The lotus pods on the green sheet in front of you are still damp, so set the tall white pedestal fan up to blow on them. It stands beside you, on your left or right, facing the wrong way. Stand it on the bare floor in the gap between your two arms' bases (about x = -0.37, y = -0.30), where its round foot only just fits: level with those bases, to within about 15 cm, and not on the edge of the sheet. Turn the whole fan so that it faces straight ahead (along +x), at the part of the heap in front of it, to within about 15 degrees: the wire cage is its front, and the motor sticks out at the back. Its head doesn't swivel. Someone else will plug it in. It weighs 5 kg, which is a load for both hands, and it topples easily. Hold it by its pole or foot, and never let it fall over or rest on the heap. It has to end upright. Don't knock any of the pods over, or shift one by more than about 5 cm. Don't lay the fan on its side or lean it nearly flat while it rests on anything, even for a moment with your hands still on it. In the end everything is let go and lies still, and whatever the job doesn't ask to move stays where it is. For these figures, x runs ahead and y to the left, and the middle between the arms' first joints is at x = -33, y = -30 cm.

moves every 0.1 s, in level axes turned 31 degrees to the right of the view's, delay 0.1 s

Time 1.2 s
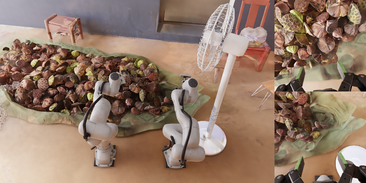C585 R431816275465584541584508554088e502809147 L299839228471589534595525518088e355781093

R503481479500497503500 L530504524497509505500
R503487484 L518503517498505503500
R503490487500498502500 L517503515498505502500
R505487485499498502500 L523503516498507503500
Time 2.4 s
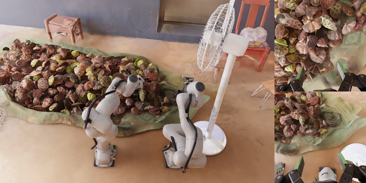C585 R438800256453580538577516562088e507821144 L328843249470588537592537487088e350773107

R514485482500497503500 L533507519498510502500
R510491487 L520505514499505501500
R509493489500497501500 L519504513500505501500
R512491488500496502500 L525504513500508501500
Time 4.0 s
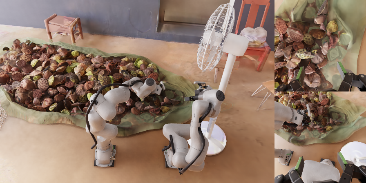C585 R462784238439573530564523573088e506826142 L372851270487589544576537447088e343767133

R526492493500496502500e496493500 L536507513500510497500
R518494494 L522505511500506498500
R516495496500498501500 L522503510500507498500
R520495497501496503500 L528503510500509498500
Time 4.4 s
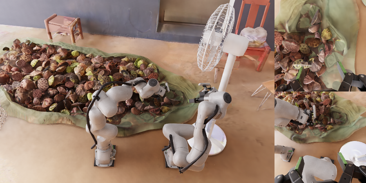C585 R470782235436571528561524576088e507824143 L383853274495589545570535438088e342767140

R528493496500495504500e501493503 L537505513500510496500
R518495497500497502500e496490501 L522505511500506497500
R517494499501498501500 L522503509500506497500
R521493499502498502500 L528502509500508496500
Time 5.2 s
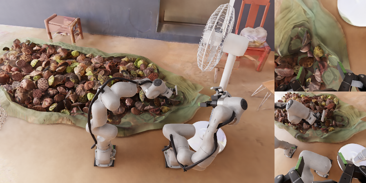C585 R488777234427564525551526582088e511822147 L406856281514588544557529423088e339770156

R529489501504497505500 L538503510500510494500
R520493501502497504500 L524504509500507496500
R518492505502496503500 L524501507500507495500
R520490507504497503500e508492511 L531500506501508494500
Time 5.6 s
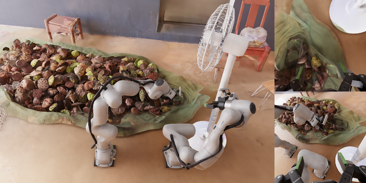C585 R497773235423558525546525585088e514819150 L418857284526587543550526417088e338773164

R526488508505497504500e509490513 L538502506500510492500
R517492504502497503500 L524502507500507495500
R515491507503496503500 L523499506500507494500
R518488510504496504500 L530497504501508493500
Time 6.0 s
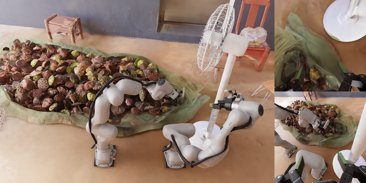C585 R505769238419553525541522588088e518817156 L430858287538584539542523412088e337777173

R524485512505496505500 L539499504500510490500
R514491507503497502500 L521502505500506494500
R514491508503497503500 L521498503500506494500
R518489511504497504500 L529494500501508492500
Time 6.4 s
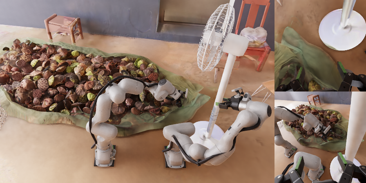C585 R512765242415547524536519591088e524817163 L441857288550579535534519408088e336782181

R521486514505496505500 L535495500500509489500
R520485517505495506500 L531497503500509488500
R520484519506495506500 L531492501500510488500
R518488514505496505500 L529491498500508490500
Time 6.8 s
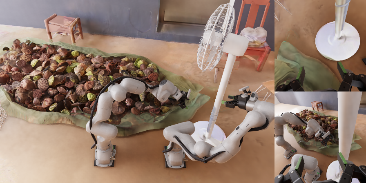C585 R521759249410536522529514595088e529816173 L456855287566570528524515404088e333789189

R516487517504495505500 L527491498499508488500
R516484521505495506500 L529489496499509486500
R513488516503497505500 L522491497499507489500
R511489517503496505500 L519492498499506489500
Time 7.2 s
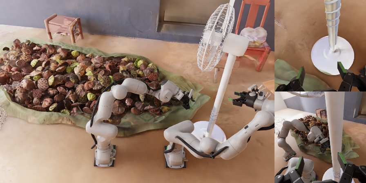C585 R527754257406528518522510597088e534814184 L467852286580558519516510402088e331799198

R511486519505495506500 L525483493499507485500
R513483527506493509500 L530480491498509480500
R511485529504492509500 L524487494497508482500
R507491516502496505500 L513489495498505489500
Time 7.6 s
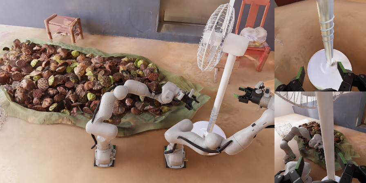C585 R531748267402516511512505599088e536814197 L477846283592538508507505400088e328811206

R506492509502498503500 L511487494499504491500
R504492508502498503500 L511487493499504490500
R504492514502496505500 L512489494498505489500
R503495514502496504500 L507496498499503492500
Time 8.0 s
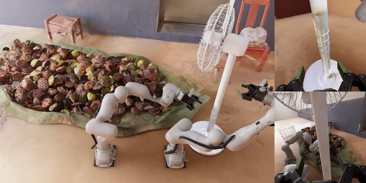C585 R533745272401510508508502600088e537813206 L482842280597526502501502400088e327821210

R503496508501498503500 L505492498499502494500
R503496503501499502500 L504491497499501494500
R501496505501498502500 L503494499499501495500
R501496508501498502500 L503496499499501495500
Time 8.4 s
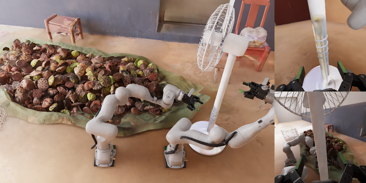C585 R534744275400506505505501600088e537813212 L484839279598518499499501400088e327828212

R501496508501498502500 L503494499499502495500
R502496505501499502500 L504494499499502494500
R502498503 L503497500500501496500
L501498500
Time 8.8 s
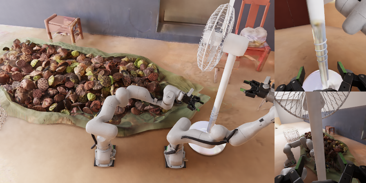C585 R534743277400503503503500600088e537813216 L485837278599512497497500400088e328832213

hold
hold
hold
hold
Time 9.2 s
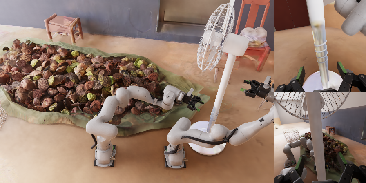C585 R534743277400503503503500600088e537814214 L485837278599512497497500400088e329832213

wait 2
R487500498500499501500 L511502498
R474500497 L522503496
R466502497 L531503496
R468502495 L531502498
R467501497 L530504500
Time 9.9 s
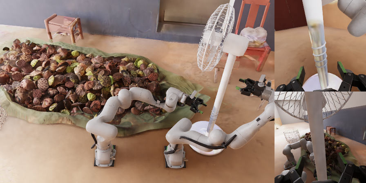C585 R523743276400503503503500600088e538817205 L495838276599512497497500400088e337833213

R467501500 L529504502
R471501500 L529503502
R485500498 L517501502
R488500498 L511502502
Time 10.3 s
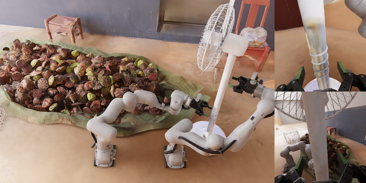C585 R513743277400503503503500600088e539819197 L506839276599512497497500400088e347834212

R487500499 L510503502
R484501500 L514503501
R488500499 L515501501
R492500498 L509501502
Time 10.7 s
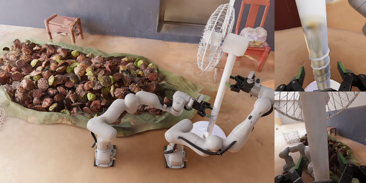C585 R508743277400503502502500600088e538819194 L510840276599512497497500400088e352835210

R492500499 L506501502
R491500499 L507502501
R491500499 L509502500
R491500498 L509502501
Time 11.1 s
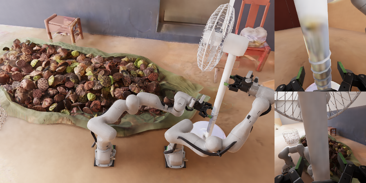C585 R505743277400502502502500600088e538819193 L513840276599512497497500400088e355836209

R494500498 L505501501
R497500498501500499460 L502501502500499500460
R500499499501499499460 L500501501500500500460
R499500499500499499460 L500501500500500500460
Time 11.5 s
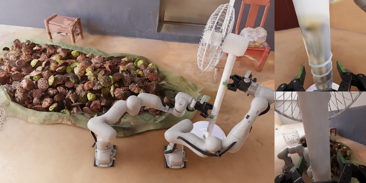C585 R504744276400503502502500600075e538819192 L514840276599512498498500400075e357836209

R499499501500500500460 L501501500500500500460
R499500500500501500460 L500501500500500500460
R500500499501501500460 L500501500500500500460
R499501499500500500460 L501500500500500500460
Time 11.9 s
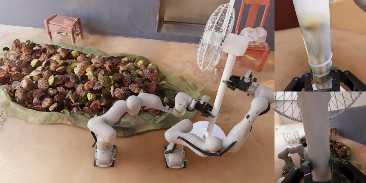C585 R504743276400503502502500600036e538819192 L514840276599512497497500400036e357836209

R499500500500499500465 L500500501500500500464
R499500500500499500465 L500500501500499500464
R499500500500500500465 L500500501500499500464
R499500501
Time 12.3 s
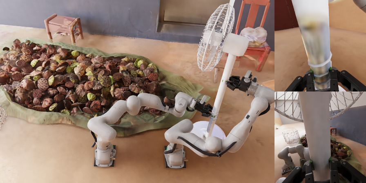C585 R504743276400503502502500600036e538820192 L514840276599512498497500400036e357836209

R499501501
R499501501
R499501501
R499500501
R499501501
R499501501
R499501501
R499499500 L500499500
R499498500 L500498500
R499495500 L500495500
R500492500 L500492500
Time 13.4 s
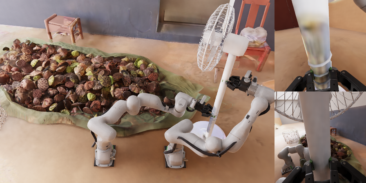C585 R504743276400503502502500600036e538819193 L514840276599512498498500400036e357836209

R500488500 L500487500
R500483500 L500483500
R500476500 L500477500500501499490
R501470500 L501471500
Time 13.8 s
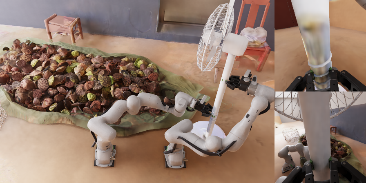C585 R503743277400507502502500600036e538818194 L514840276599514498498500400036e358834209

R503465498501501504490 L501466499500501497490
R504461497501501505490 L500463499500501497490
R505462497501501505490 L498463500500501497490
R505463498501501506490 L497464501
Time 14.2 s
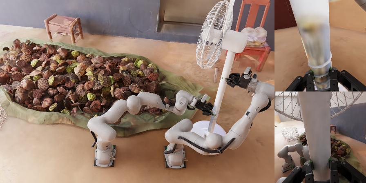C585 R502737278400508503503500600036e537814197 L514834276599514497497500400036e359832208

R504463498501500506490 L497464502
R503463497501500505490 L497464501
R500462498501501505490 L495463501500501497490
R498462499501501505490 L493463502500502497490
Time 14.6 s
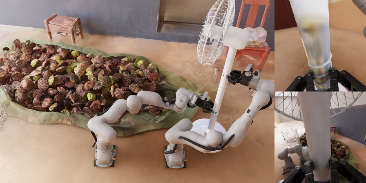C585 R502731278400508503503500600036e535810200 L514828277599514497497500400036e359829207

R497463499501501505490 L491464503500502497490
R497463500501501506490 L490464503499501497490
R496462499501501506490 L490464502499501497490
R496462499501501506490 L489463502499501497490
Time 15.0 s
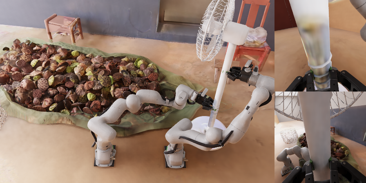C585 R499725280400508505505500600036e533806203 L511822278599514495495500400036e358826207

R495462500501501505490 L488463503500501497490
R493462500501500505490 L487463504500501497490
R493463501501501506490 L486464504500501497490
R493463500501501506490 L486464503500501497490
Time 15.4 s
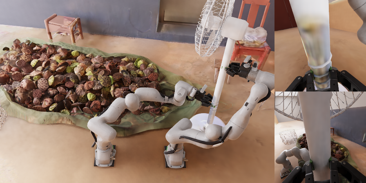C585 R494718282400508506506500600036e531802206 L506815280599515494494500400036e356823206

R492463500501501506490 L486464503499501497490
R491462501501501505490 L485463503499501496490
R488463502501501505490 L483464505499502496490
R488464502501501506490 L481465505500502496490
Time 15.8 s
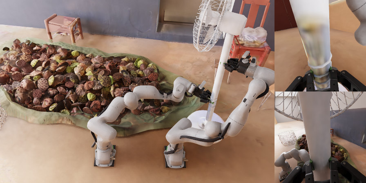C585 R489712284401509507507500600036e528798209 L501809282599514493493500400036e353821206

R488465501501501506490 L480467505500502497490
R487466501501501506490 L479467504500501497490
R486467501501501506490 L478468504499501497490
R500500500500500500490 L500500500500500500490
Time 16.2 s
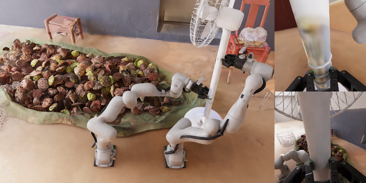C585 R483712287401511507507501600036e527797210 L494808285598517492492500400036e351821207

R500500500500500500490 L500500500500500500490
R503474496502501506490 L502475496500500496490
R502454491503502510490 L499444497501500492490
R507420487505503519490 L501405495501500486490
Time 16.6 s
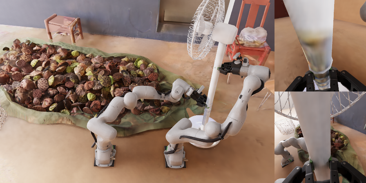C585 R484736289404529503504505600036e530800207 L497838286595529491491496400036e351825209

R508410486506504520490 L502390494503500486490
R509416485505503519490 L505390492503500485490
R509405490506504522490 L502398494501499487490
R509406490506504521490 L501387493503500486490
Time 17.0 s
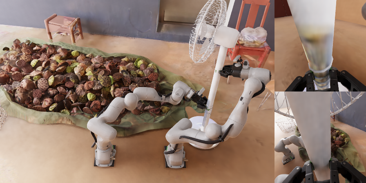C585 R487738288405530503505505600036e531802206 L499837285596527492492497400036e352825208

R506407489506504521490 L503399493502500488490
R512406489506505522490 L504459491500501497463
R513404491506505523490 L507488492498502495464
R516404492506505523490 L510491493499502496464
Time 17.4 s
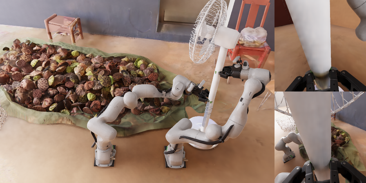C585 R488739286405531502504505600036e532803206 L499814285598518492492500400036e353821206

R516406490506505523490 L507491493500501498464
R513401492506505524490e487481513 L504489494e502498499
R510403492505504523490e487480512 L502489494
R509395495506505525490e485478513 L500487496
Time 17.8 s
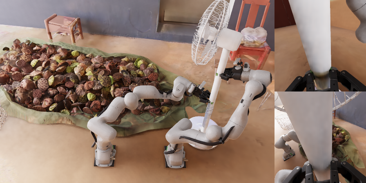C585 R490739285405531502504504600036e532804205 L501815284598518493493500400036e355822206

R506406494505505522490e486480512 L499487495e499497499
R506402494505504524490e486480512 L498488495
R507401494505505524490e486480512 L498488496
R507400495505505524490e485477511 L498488496
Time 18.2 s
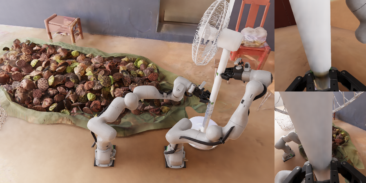C585 R490741284405532502504504600036e533805206 L501815284598518492492500400036e355822206

R506400496505505524490e485478511 L498488497
R507397496505505525490e485477511 L498488497
R507390496505505527490e483474511 L498487497
R507390496505506527490e483475510 L498488497
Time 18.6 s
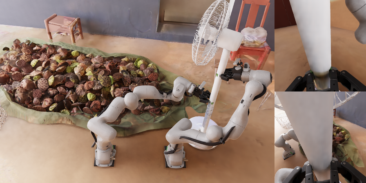C585 R490745284407536502503503600036e533806206 L501815283598518492492500400036e355822206

R508385498504506529490e481472511 L499488498
R508384497504505530490e481472511 L499488498
R508383497504506530490e481471510 L499489498
R507377498503505532490e479467511 L499487498e499497499
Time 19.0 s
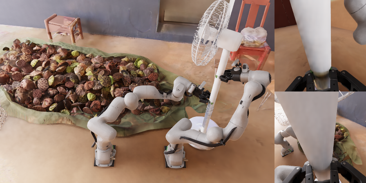C585 R490744284406535502503504600036e534807206 L501815283598518492492500400036e355822206

R506387497505506528490e481471510 L499489498
R507382497504506530490e480471509 L498488499
R507383497504506529490e481471508 L499489498
R507379498504506531490e479468508 L498489499
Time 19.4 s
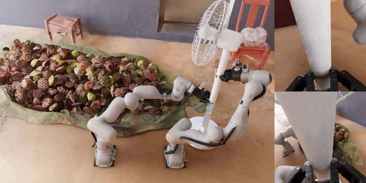C585 R491744284406535501503504600036e534807207 L501814283598518492492500400036e355822206

R506387497505506528490e481471507 L498489498e499498499
R506383497504506529490e480471508 L498488498e498497499
R506381496504506529490e480470508 L498488498
R507380498504506530490e478467507 L498488499
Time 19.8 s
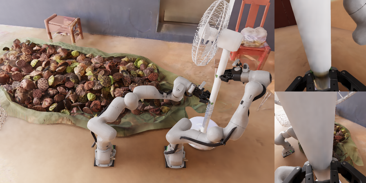C585 R490746284407537501502503600036e534807207 L501815283598518492492499400036e355822206

R507379497504506530490e479468507 L498489499
R507378497503506531490e477465506 L498489499
R507383497504507528490e479468506 L499490499
R507379497503506531490e478466505 L498488499e499497499
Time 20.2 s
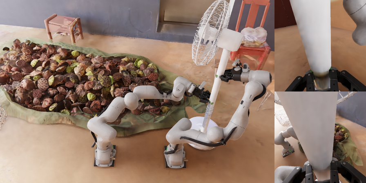C585 R490746284407537501502503600036e534807207 L501815283598518492492499400036e355822206

R506379497504506530490e478466505 L498489499
R507376497503506531490e476463504 L498489499
R507384496504507528490e478467504 L498490498
R506381495504506529490e478467504 L498489498e498497500
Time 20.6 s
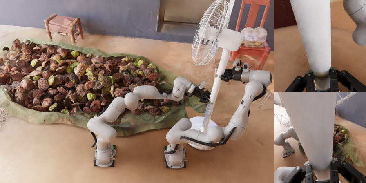C585 R491744284406534501502504600036e534807208 L502814283598518492492499400036e355822206

R505386495505507527490e479468504 L498490498
R506382495504506529490e477465504 L498488498e498497500
R505382494505506528490e478466504 L498490498
R506384494505507527490e479467503 L498489497e498497500
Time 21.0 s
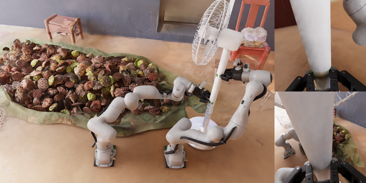C585 R490745284407536501502504600036e534808208 L502814283598518492492499400036e355822206

R506380495504506529490e477465502 L498490498
R507380494505507529490e477465501 L498490498
R507379494505507530490e477465501 L498490497
R507377495504506531490e475461500 L498490498
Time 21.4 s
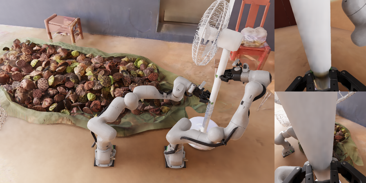C585 R490746284407537501502503600036e535809209 L501814283598518492492499400036e355822206

R507377495504507530490e475462500 L498490498
R507374496503506532490e473457498 L498490499
R508376495504507530490e474459498 L499490498
R509373495503507532490e472455496 L500491499
